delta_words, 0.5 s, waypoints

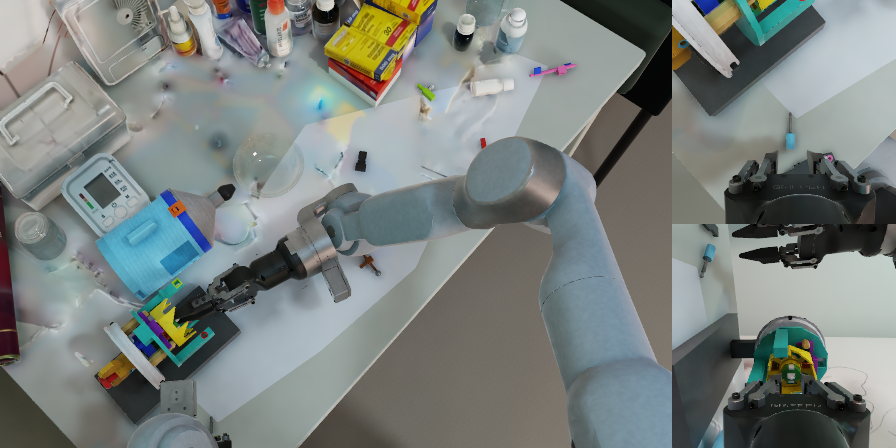R -225 1160 290, -87 1 -49, -2 -100 2, 22. L -185 1224 113, -1 99 14, 100 0 7, 35. Camera 1280, 0 94 35, 100 0 0

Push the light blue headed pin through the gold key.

R up 1 tipaway 0 close 8 L left 2 down 7 away 2 tipaway 0 open 1
